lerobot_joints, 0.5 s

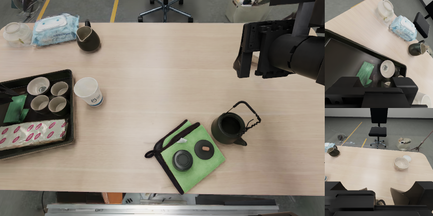R joints 2 75 70 -33 -2 -1, 363 -236 220, 78 5 -62, 7 -100 0, 74. L joints 35 111 84 -33 22 -6, 393 447 78, 59 -4 -81, 47 -80 38, 26. Camera 105 -14 548, 43 -1 -90, -5 -100 -1
{"right_j1.pos": 1.9, "right_j2.pos": 74.6, "right_j3.pos": 69.7, "right_j4.pos": -33.5, "right_j5.pos": -1.6, "right_j6.pos": -1.2, "right_grip.pos": 100, "left_j1.pos": 35.1, "left_j2.pos": 110.6, "left_j3.pos": 83.5, "left_j4.pos": -33.2, "left_j5.pos": 21.7, "left_j6.pos": -6.5, "left_grip.pos": 35}

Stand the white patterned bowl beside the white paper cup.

{"right_j1.pos": 1.9, "right_j2.pos": 74.6, "right_j3.pos": 69.7, "right_j4.pos": -33.5, "right_j5.pos": -1.6, "right_j6.pos": -1.2, "right_grip.pos": 100, "left_j1.pos": 34.9, "left_j2.pos": 110.7, "left_j3.pos": 85.2, "left_j4.pos": -33.0, "left_j5.pos": 23.2, "left_j6.pos": -7.0, "left_grip.pos": 34}
